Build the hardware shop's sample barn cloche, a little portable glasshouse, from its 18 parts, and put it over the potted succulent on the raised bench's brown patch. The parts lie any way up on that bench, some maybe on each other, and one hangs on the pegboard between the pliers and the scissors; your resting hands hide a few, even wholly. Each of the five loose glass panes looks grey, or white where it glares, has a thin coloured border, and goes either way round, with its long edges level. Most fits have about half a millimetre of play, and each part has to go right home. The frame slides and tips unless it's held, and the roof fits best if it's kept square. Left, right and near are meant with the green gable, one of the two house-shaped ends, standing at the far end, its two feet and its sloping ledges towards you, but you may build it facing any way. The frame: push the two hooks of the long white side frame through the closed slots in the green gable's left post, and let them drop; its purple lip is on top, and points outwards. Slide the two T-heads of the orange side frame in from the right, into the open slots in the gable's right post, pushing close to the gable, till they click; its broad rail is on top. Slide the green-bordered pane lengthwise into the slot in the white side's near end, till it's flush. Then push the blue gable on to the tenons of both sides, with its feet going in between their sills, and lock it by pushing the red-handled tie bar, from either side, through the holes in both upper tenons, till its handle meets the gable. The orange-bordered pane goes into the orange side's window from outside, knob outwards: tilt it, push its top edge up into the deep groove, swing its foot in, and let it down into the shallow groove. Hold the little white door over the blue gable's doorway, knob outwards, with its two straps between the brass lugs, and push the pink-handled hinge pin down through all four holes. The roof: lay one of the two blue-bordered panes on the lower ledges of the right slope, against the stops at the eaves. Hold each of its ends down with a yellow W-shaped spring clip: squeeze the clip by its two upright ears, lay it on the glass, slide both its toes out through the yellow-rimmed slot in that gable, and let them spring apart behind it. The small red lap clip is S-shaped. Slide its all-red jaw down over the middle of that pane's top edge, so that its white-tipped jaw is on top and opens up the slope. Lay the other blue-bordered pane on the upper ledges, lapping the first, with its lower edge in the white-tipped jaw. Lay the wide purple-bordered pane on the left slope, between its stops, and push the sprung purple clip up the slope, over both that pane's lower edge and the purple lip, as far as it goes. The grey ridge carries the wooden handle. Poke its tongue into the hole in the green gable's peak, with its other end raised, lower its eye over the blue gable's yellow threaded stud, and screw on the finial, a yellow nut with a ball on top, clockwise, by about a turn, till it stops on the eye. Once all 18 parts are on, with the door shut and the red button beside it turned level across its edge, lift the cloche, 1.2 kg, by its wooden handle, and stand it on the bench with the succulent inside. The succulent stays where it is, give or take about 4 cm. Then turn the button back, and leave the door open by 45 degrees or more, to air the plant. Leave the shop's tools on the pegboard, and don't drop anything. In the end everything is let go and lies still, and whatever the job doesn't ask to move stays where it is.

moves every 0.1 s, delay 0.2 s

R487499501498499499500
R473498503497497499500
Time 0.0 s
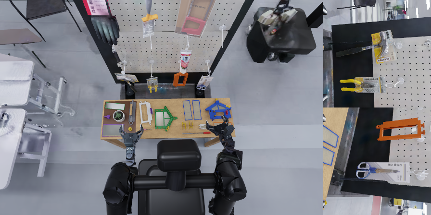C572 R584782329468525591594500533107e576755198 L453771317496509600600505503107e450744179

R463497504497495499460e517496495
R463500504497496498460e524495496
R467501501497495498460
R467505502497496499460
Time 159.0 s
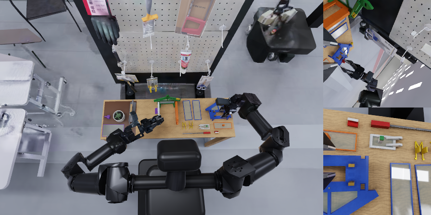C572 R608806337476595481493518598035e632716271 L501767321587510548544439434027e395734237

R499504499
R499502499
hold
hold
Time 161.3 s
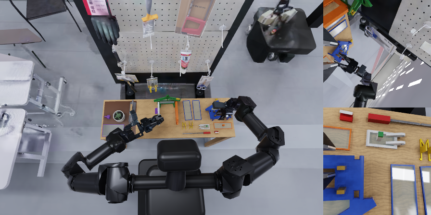C572 R605815335476595480492518598029e630720272 L501767321588510546542439433027e395734237

R499500500500500500478
R500500501500500501479
R500500501500500500479
R500500501500501500479
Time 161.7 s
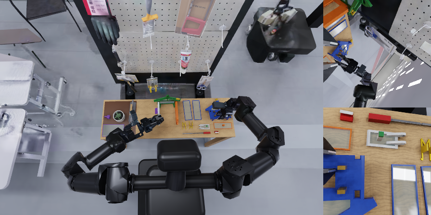C572 R605815335477595480492519598022e630720272 L501767321588510546542439433027e395734237

hold
hold
hold
hold
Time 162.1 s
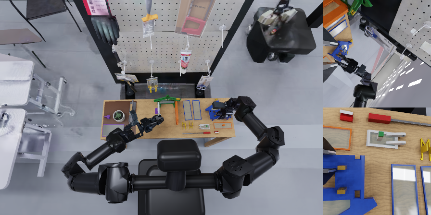C572 R605815335476595480493519598022e630719271 L501767321588510546542439433027e395734237

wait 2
R499490500
R499481500
R497477502502498501490
R494479502504497501490
R490482500505496501490
R486483500506495501490
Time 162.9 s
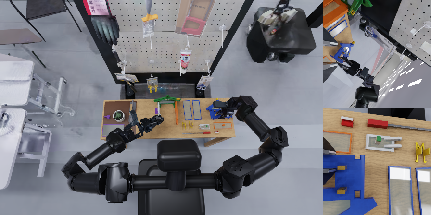C572 R604809334477595481492517598022e633716269 L501767321588510546542439433027e395734237

R479479499509493501490
R474476498512490502490
R482483498508493502490
R481485497508493501490
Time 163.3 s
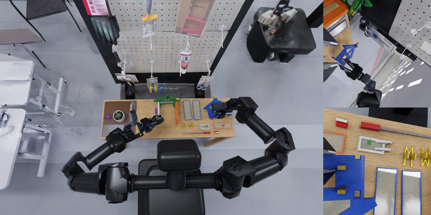C572 R597801334476597492482504598022e636712265 L501767321588510546542439433027e395734237

R475481496512491501490
R479484496509492502490
R479486496509492501490
R473483497513490501490
